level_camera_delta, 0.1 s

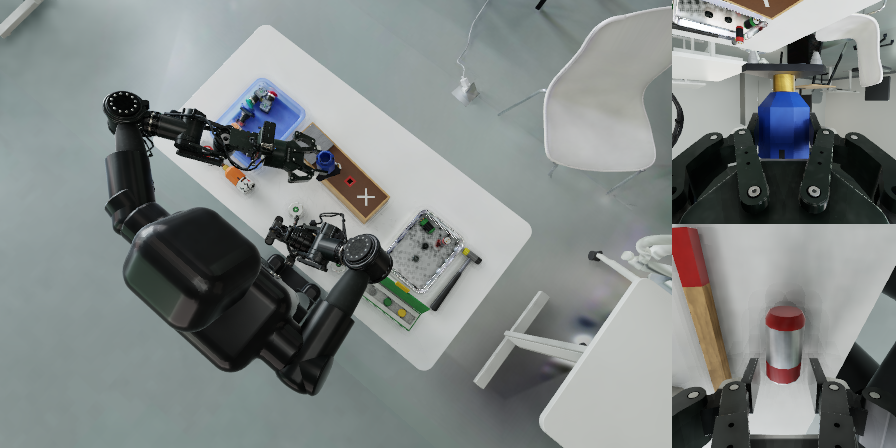R -125 1299 162, -16 99 7, -42 0 -91, 40. L -28 1048 357, 94 34 -8, 8 1 100, 50. Camera 1316, 0 98 18, 100 0 0

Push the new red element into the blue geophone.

R500500500500500500496 L500500500500500500458
